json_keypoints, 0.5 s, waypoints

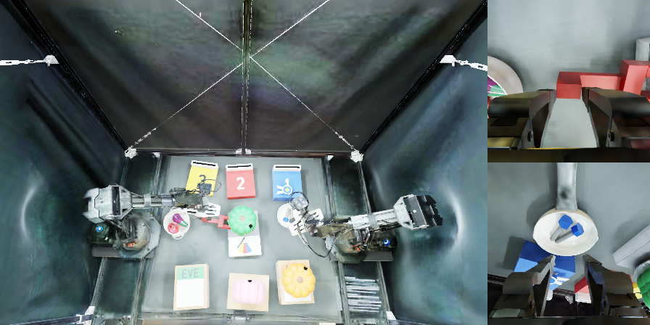R 71 -230 107, 44 24 -87, -49 87 0, 34. L 72 169 72, 0 -1 -100, -9 -100 1, 26. Camera -227 4 1244, 44 0 -90, 1 -100 1
{"right": {"points": [18.6, -258.3, 210.7, 84.2, -253.3, 106.7, 57.6, -205.8, 106.4]}, "left": {"points": [72.3, 170.5, 191.9, 70.2, 146.4, 72.2, 74.1, 192.2, 71.7]}}

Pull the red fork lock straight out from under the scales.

{"right": {"points": [18.6, -258.5, 210.5, 84.2, -253.4, 106.5, 57.6, -206.1, 106.3]}, "left": {"points": [75.5, 194.1, 192.9, 74.1, 178.2, 72.8, 76.6, 211.3, 73.0]}}
